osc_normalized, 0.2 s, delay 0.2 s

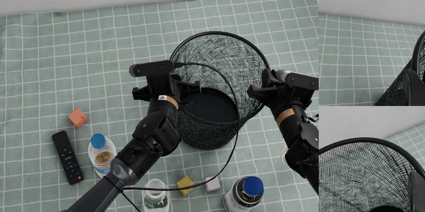R 402 -242 271, 92 -1 -39, -15 -93 -33, 11. L 436 -25 267, 82 -22 -53, -12 -97 21, 10. Camera 16 52 1055, 40 -5 -91, -13 -99 0

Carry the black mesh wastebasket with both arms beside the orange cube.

[0.090, 0.144, 0.123, 0.002, 0.004, 0.028, 0.93, 0.059, 0.147, 0.116, 0.005, 0.000, 0.036, 0.95]
